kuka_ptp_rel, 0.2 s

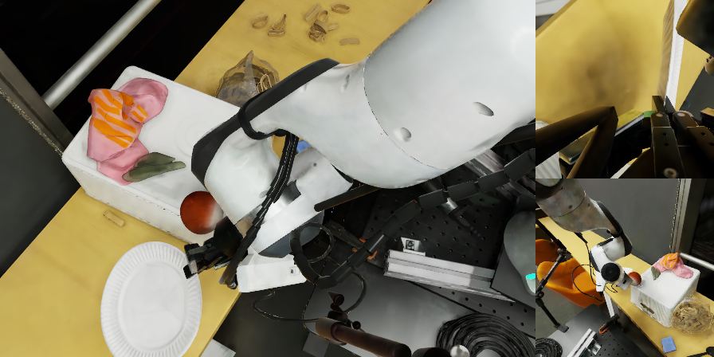R joints 33 33 -2 -121 141 157 -67, 528 333 186, 46 56 -70, 45 53 72, 3. Camera 333 414 945, 19 -36 -91, -88 -47 0

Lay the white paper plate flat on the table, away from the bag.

PTP_REL {A1 1.12, A2 4.02, A3 -0.41, A4 2.98, A5 2.41, A6 -0.78, A7 -1.52}
GRIP(0.3)
